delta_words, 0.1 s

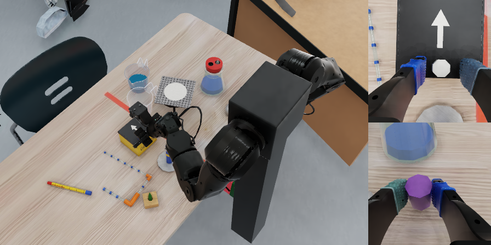R 226 1161 931, -71 42 56, 62 1 78, 25. L -124 1121 718, -39 84 38, 67 -2 74, 36. Camera 1206, 1 83 56, 100 -1 0

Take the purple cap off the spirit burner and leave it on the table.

R right 3 down 6 away 6 tipaway 1 cw 1 tipright 1 close 25 L down 1 near 2 tipaway 0 open 1
